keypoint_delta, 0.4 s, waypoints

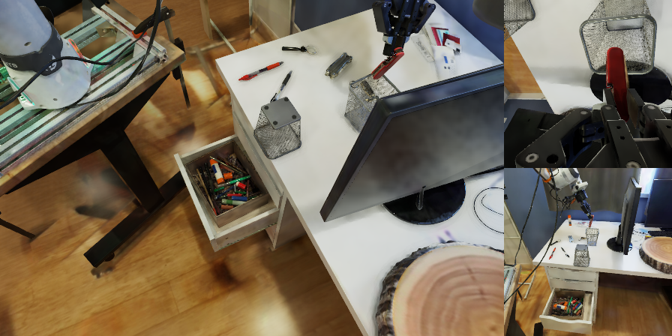R 291 470 515, -4 84 -54, 94 22 27, 19. Camera 681, 1 89 46, 100 -1 0

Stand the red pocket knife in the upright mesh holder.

R503502480502511520468499499
